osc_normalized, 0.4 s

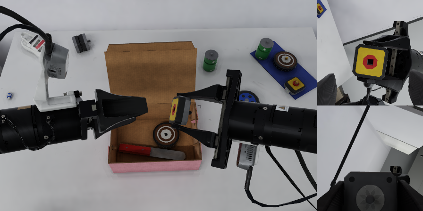R 218 -29 310, 32 90 -29, -89 18 -41, 42. L 205 51 333, 29 -93 -23, -28 -31 91, 63. Camera 5 1 706, 49 2 -87, 1 -100 -2

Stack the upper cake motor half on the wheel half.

[-0.042, 0.056, 0.042, 0.055, 0.090, 0.020, 1.00, 0.000, 0.000, 0.000, 0.000, 0.000, 0.000, -0.42]
